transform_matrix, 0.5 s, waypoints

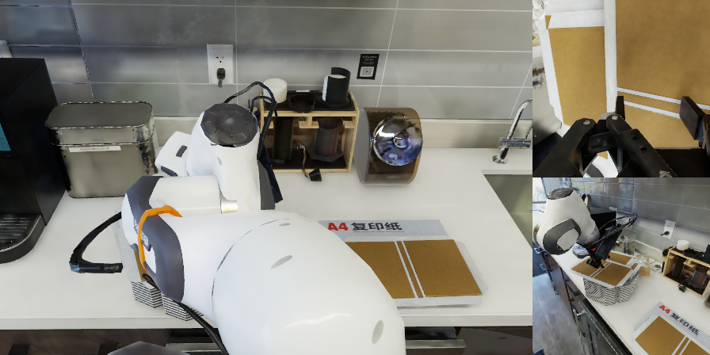R 524 -91 199, 49 20 -85, -78 -33 -53, 55. Camera -106 -212 777, 79 1 -62, 3 -100 2
matrix: 0.391 -0.782 0.486 0.524 -0.921 -0.334 0.203 -0.091 0.004 -0.526 -0.850 0.199; gripper: 0.055

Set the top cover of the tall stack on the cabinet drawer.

matrix: 0.421 -0.644 0.639 0.409 -0.907 -0.299 0.297 -0.133 -0.001 -0.704 -0.710 0.186
